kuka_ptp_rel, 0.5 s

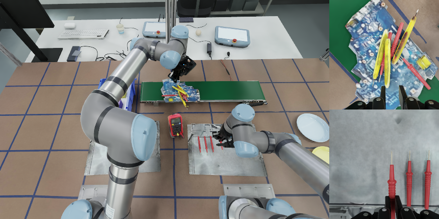R joints 86 -97 140 -133 -90 -184, 347 -260 68, 1 0 -100, 0 100 0, 10. L joints -110 -132 -55 -84 90 110, 681 -24 178, 0 0 -100, -76 65 0, 22. Camera 48 39 930, 50 1 -87, -1 -100 -1

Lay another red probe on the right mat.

R: PTP_REL {A1 -0.02, A2 1.05, A3 0.57, A4 -1.63, A5 0.00, A6 -0.01}
R: GRIP(0.0)
L: PTP_REL {A1 -0.36, A2 0.34, A3 -0.54, A4 0.21, A5 -0.02, A6 -0.73}
L: GRIP(22.3)
